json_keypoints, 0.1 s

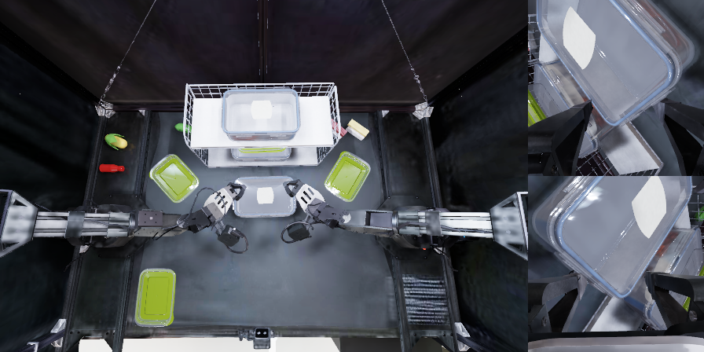R 111 -88 79, 44 54 -71, 43 57 70, 57. L 97 79 79, 43 -55 -71, -44 56 -70, 60. Camera -3 -3 771, 22 0 -97, 0 -100 0
{"right": {"points": [57.8, -153.5, 164.6, 94.5, -110.0, 52.2, 127.6, -66.4, 106.0]}, "left": {"points": [45.1, 145.1, 164.6, 79.5, 101.2, 51.1, 114.3, 56.2, 107.1]}}

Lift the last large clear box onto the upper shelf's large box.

{"right": {"points": [48.8, -143.9, 227.0, 82.1, -91.3, 117.7, 114.1, -50.8, 173.2]}, "left": {"points": [42.7, 139.3, 227.6, 75.9, 88.1, 116.9, 110.3, 46.3, 175.1]}}
